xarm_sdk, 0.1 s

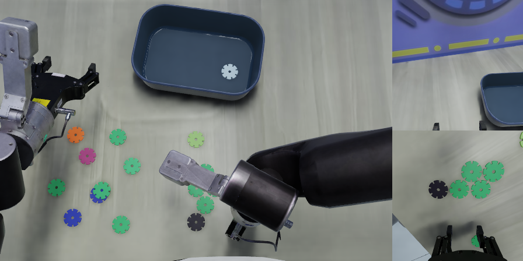R 228 -73 37, 0 0 -100, 87 -50 0, 42. L 462 216 156, 81 -14 -57, -17 -98 -1, 69. Camera 149 2 858, 28 0 -96, -1 -100 -1
right.set_servo_cartesian([228.2, -73.3, 37.3, 179.8, -0.2, 60.1])
right.set_gripper_position(518)
left.set_servo_cartesian([462.3, 215.9, 156.5, -179.2, -55.0, -10.6])
left.set_gripper_position(850)

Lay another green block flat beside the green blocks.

right.set_servo_cartesian([230.1, -99.2, 36.4, 179.8, -0.1, 59.7])
right.set_gripper_position(522)
